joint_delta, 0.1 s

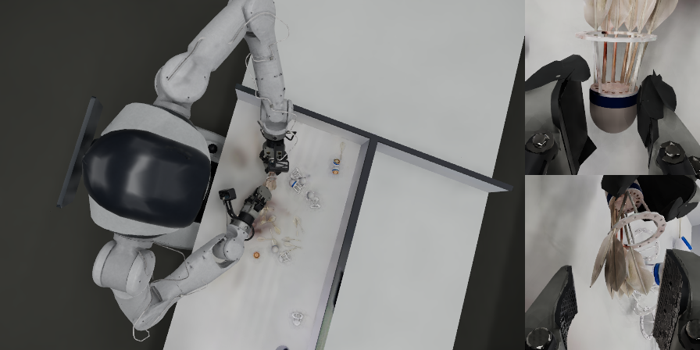R joints -79 -53 39 -105 -137 -18 -19, 269 59 78, 21 92 -33, 54 17 82, 42. L joints 18 -24 24 -111 43 -14 -2, 285 140 64, 16 -71 -69, -97 -25 3, 24. Camera 298 -16 1462, -3 9 -100, 96 27 0

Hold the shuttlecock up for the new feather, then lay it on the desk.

R476585543432545496486501 L500500500500500500500493
